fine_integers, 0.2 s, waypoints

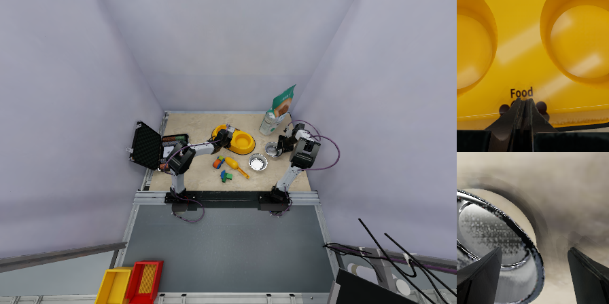R 351 -407 31, 26 24 -94, -7 -96 -26, 62. L 403 -11 64, 69 -44 -57, -54 -84 -1, 0. Camera -175 -3 959, 48 0 -88, 0 -100 0
35078,-40654,3064,-28613,1470,-3623,6199,40264,-1101,6430,24748,-7400,12922,0

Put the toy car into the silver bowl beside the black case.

34980,-40505,7579,-28627,1506,-3577,6158,39206,2014,13648,25307,-6938,12790,0
